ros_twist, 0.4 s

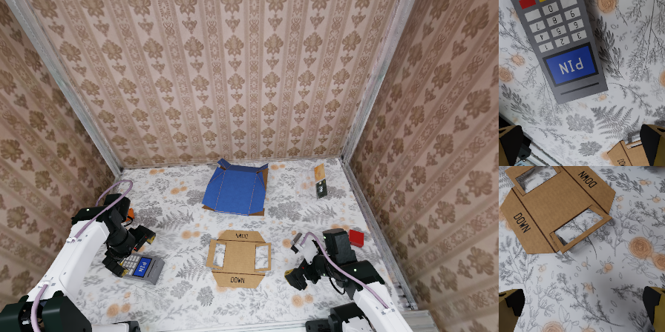R 181 -199 126, 40 54 -74, 72 -68 -10, 94. L 233 312 150, 1 -4 -100, 84 -54 4, 94. Camera -89 -35 896, 67 -4 -74, -7 -100 -1

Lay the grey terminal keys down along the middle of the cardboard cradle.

right_twist: {linear: {x: -0.007, y: 0.016, z: -0.022}, angular: {x: 0.06, y: -0.08, z: 0.16}}
right_gripper: {position: 0.094}
left_twist: {linear: {x: 0.001, y: 0.010, z: -0.051}, angular: {x: -0.07, y: 0.08, z: 0.35}}
left_gripper: {position: 0.094}
